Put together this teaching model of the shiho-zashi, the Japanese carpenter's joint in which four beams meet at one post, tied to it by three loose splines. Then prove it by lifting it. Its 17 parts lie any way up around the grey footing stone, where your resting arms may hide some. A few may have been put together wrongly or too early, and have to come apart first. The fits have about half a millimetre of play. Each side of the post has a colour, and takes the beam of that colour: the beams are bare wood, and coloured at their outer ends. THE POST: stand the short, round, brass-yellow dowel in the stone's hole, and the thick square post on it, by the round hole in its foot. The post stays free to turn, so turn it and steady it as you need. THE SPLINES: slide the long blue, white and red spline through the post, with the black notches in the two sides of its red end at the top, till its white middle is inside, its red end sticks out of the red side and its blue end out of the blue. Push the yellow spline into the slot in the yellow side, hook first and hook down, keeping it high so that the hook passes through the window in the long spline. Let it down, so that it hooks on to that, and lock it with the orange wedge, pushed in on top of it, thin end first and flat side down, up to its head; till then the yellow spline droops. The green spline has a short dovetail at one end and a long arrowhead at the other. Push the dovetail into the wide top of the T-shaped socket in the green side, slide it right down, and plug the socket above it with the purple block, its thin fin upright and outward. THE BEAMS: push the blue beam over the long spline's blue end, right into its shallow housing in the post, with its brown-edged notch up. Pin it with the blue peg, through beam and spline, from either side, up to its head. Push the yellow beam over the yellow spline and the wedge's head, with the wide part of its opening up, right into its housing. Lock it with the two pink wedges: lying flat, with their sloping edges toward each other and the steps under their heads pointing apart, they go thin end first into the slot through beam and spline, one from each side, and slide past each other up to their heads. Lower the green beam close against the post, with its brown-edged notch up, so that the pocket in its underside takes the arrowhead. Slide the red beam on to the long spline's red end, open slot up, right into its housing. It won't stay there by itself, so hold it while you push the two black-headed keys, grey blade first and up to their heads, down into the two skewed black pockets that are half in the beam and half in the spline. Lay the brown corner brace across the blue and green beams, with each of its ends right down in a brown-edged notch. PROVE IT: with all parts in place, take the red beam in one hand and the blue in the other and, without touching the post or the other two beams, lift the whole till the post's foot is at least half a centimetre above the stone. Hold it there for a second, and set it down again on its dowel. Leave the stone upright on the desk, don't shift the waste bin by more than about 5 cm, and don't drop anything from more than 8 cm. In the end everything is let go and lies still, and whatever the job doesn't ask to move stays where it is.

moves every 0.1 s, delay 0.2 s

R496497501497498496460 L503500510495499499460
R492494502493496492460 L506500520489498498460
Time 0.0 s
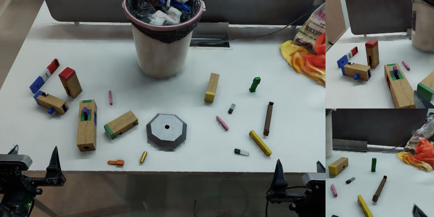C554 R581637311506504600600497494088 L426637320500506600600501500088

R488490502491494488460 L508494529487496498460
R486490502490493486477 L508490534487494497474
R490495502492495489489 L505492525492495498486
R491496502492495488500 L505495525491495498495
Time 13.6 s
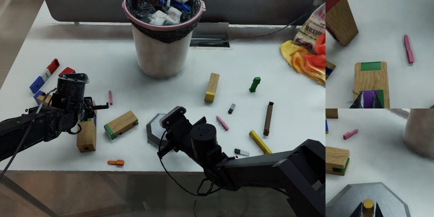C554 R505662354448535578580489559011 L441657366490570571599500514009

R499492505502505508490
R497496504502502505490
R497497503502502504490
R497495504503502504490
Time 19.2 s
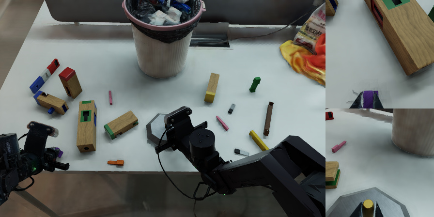C554 R505662356452527583587500550011 L424669334518571568597500475009

L500505502
L500505502
L500504501
hold
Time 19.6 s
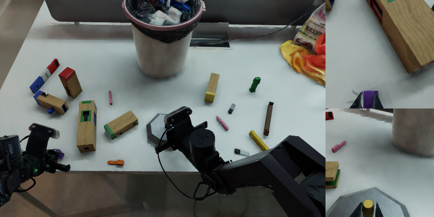C554 R505662356452527583587500550011 L424672333518571568597499474009

hold
hold
hold
hold
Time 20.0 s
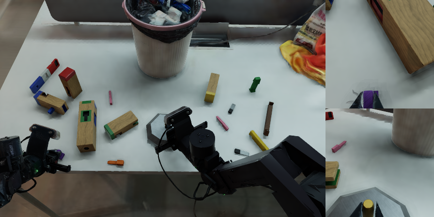C554 R505662356452527583587500550011 L424672334518571568597500474009

hold
L500500500500500500528
L500500500500500500528
L500500500500500500522
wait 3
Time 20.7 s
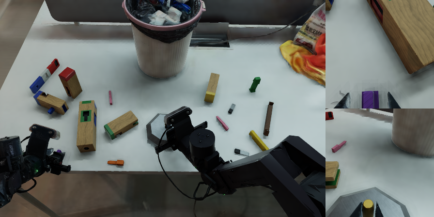C554 R505662356452527583587500550011 L424672334518571568597500474035

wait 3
L499488494499500500500
L498477489498499500500
L503477498491496500500
L510487508484494499500
L513493514480491499500
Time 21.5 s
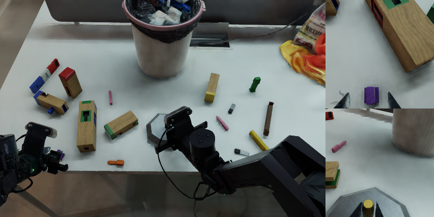C554 R505662356452527583587500550011 L424666333517571568597500475035

L512495515479489500500
L511495515480489500533
L511495514480489500533
L511495514480489501520
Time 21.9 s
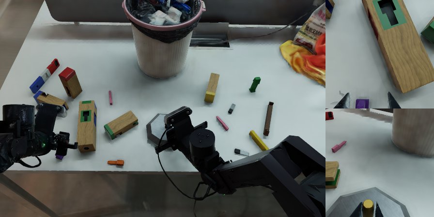C554 R505662356452527583587500550011 L430662340512585552599496484042

L512494514479489501500
L511494512479489501500
L510495509481490501500
L506497503486493501500
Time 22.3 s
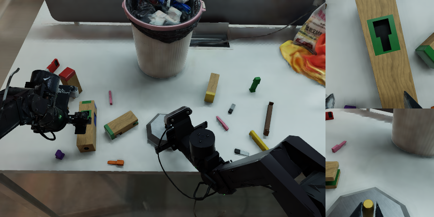C554 R505662356452527583587500550011 L435659348506595532600495496067

L504497501488494502500
L504496502488494502500
L504496503489495502500
L503497500491496501500
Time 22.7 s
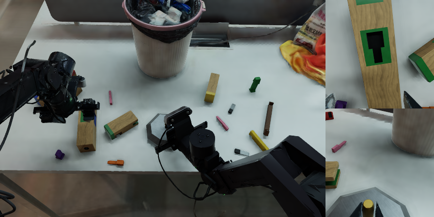C554 R505662356452527583587500550011 L439658352503599517600496505067

L500498497493497501500
L501497498494497501500
L502497499493497501500
L503496500493497501500
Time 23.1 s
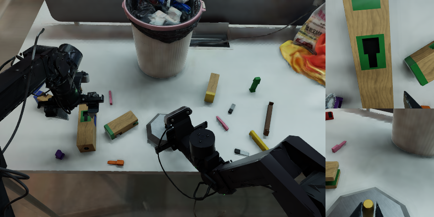C554 R505662356452527583587500550011 L441657355502600508599498510067

L502497499493497501500
L501498497495498501500
L499499495496499501500
L499498495
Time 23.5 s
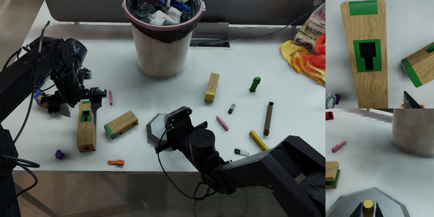C554 R505662356452527583587500550011 L442656357501600503599499513067

L499498496
L499498496
L499499495
L499499497
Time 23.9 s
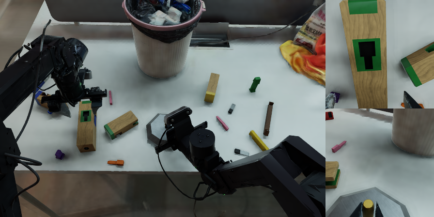C554 R505662356452527583587500550011 L442656356501600501599499513067

L499499498
hold
hold
hold
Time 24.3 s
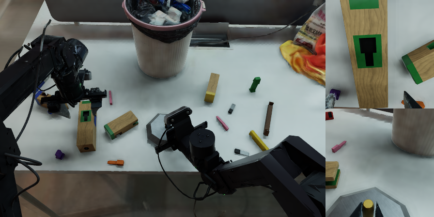C554 R505662356452527583587500550011 L442656355500600500599500514067

R501502499500501501490
R502504499500502502490
R502506499
R501507500
R500506499
R500506499
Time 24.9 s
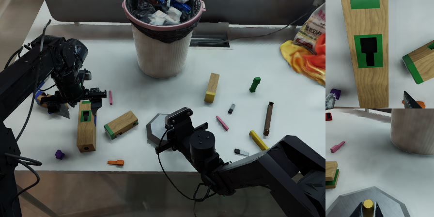C554 R506663356453526584587501549011 L442656355500600500599500514067

R500506500
R501507500
R501506499
R501506499
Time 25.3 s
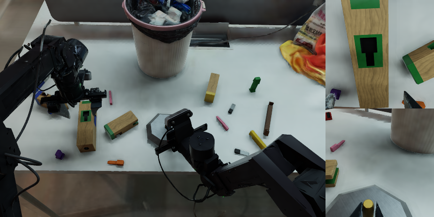C554 R506664356453525584587501549011 L442656355500600500599500514067

R501506499
R501506499
R501506499
R501506499
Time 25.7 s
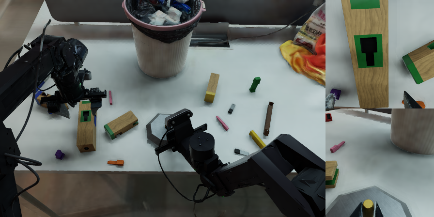C554 R506664356452524584587501549011 L442656355500600500599500514067

R501506499
R501506499
R501505499
R501505499
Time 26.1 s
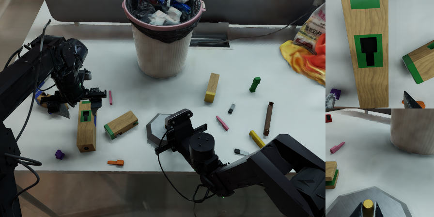C554 R506664356452524585587501549011 L442656355500600500599500514067

R501505499
R501505499
R501505499
R501505499
R501504499
R501504499
R501504499
R501504499
R501504499
R501503499
R501503499
R501503499
R501503499
R500503499
R501503499
R501503499
R500503499
R501503499
R501503499
R501503499
R501503499
R502503499
R503503499
R503503499
R503503499
R503503499
R502501500
R500489503504500502490
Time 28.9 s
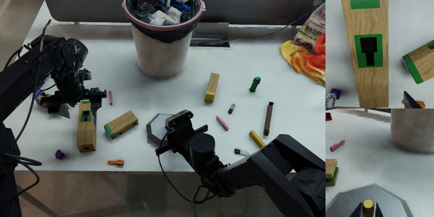C554 R506666355453527584587501549012 L442656355500600500599500514067

R501489503504500502490
R500489503504500502490
R500490503504500502490
R500490503504501502490
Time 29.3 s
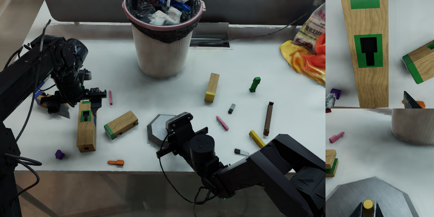C554 R507668355453529583587501549012 L442656355500600500599500514067

R500489503504501502490
R500490504503501502490
R500490504503501502490
R500491503503501502490
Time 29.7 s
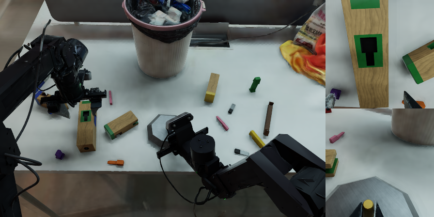C554 R507668355453529583587501549012 L442656355500600500599500514067

R500491503503501502490
R500491503503501502490
R500492503503501502490
R500493503
R500493503
R500494503
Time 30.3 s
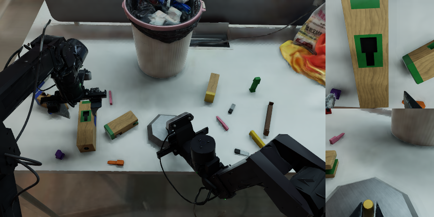C554 R507667355453528584587501549012 L442656355500600500599500514067

R500495503
R499496502
R499498501
hold
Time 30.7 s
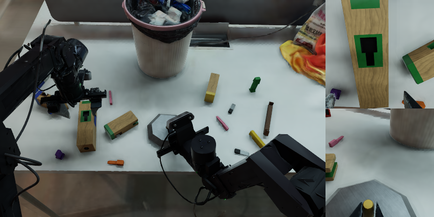C554 R507666355453526584588501548012 L442656355500600500599500514067

hold
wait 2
R498502501
R497504501499500499490
R498506501
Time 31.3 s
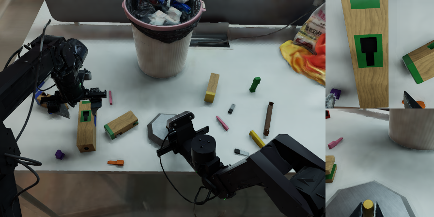C554 R507666356453525585588501548012 L442656355500600500599500514067

R498508499
R498510498498498499490
R499511497498498498490
R498509496498498498490
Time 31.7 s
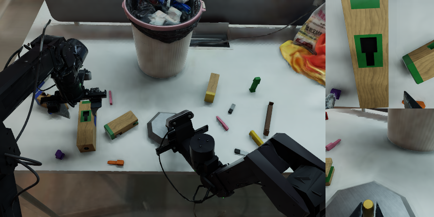C554 R507666357454524586588501547012 L442656355500600500599500514067

R498508496498498499490
R498507496497498499490
R498507496497498499490
R498507496497498498490
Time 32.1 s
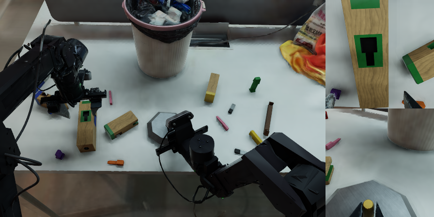C554 R507667357454524586588501547012 L442656355500600500599500514067

R498507496497498498490
R499507496497498499490
R499506497
R499505497
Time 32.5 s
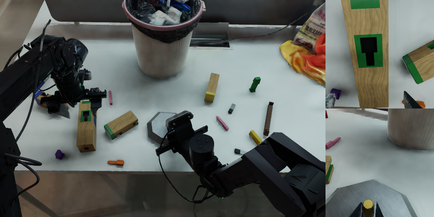C554 R507667357454525585588501547012 L442656355500600500599500514067

R499505497
R500505497
R500504497
R500504497
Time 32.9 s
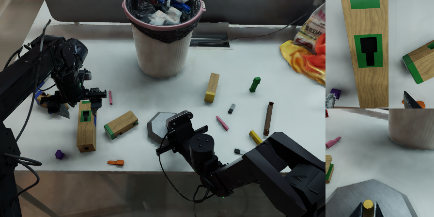C554 R507667357454526585588501548012 L442656355500600500599500514067

R500504498
R500504498
R500504498
R500503498
R499503499
R499503499
R499503499
R499503499
R499503499
R499502499
R500502499
R499502499
R499502499
R499502499
R500502499
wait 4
R499500500
R499499500
R499499500500500500528
R499499500500500500528
R500495502502501501522
R505490508503504502500
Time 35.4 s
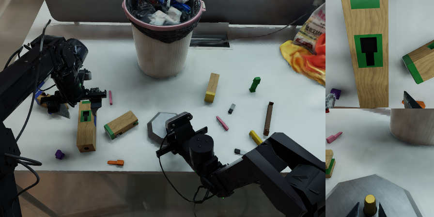C554 R506669355452529583587501550026 L442656355500600500599500514067

R507490509503504502500
R506491508503504502500
R504491507503504502500
R501491504503502502500
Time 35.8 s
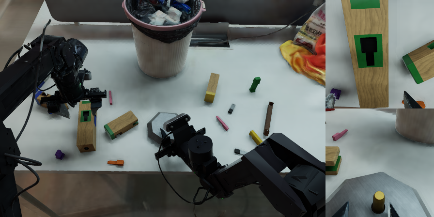C554 R506670355452529583587501550038 L442656355500600500599500514067

R497491502503500502500
R503483492502499502500
R509476483
R523469479499500500500
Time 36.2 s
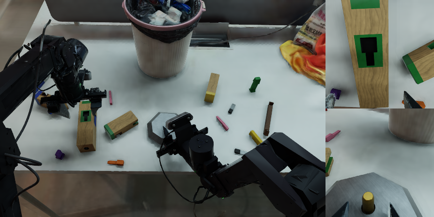C554 R508669356454529584588501547038 L442656355500600500599500514067

R533469479496500498500
R540470481494501496500
R541474480492501495500
R541477479491500494500
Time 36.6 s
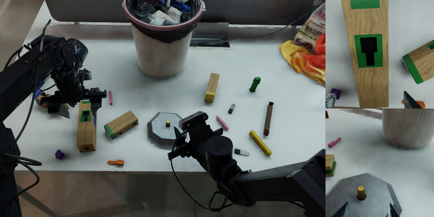C554 R517657349456530585589501546038 L442656355500600500599500514067

R542478478491499494500
R542479478491499494500
R541480477490499494500
R541479477490499494500
